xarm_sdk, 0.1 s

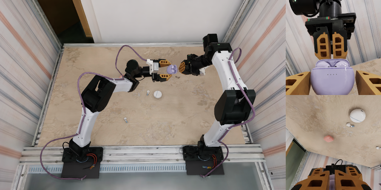R 372 -198 221, 20 62 -76, -97 1 -25, 4. L 367 -137 226, -5 -98 18, -95 -1 -30, 49. Camera -174 0 939, 49 0 -87, -1 -100 0
right.set_servo_cartesian([371.8, -197.8, 220.6, -161.8, 36.8, -79.6])
right.set_gripper_position(32)
left.set_servo_cartesian([367.5, -137.3, 225.9, -59.4, -69.4, 148.3])
left.set_gripper_position(449)

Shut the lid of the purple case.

right.set_servo_cartesian([366.6, -184.2, 231.8, -159.3, 35.9, -75.5])
right.set_gripper_position(22)
left.set_gripper_position(57)
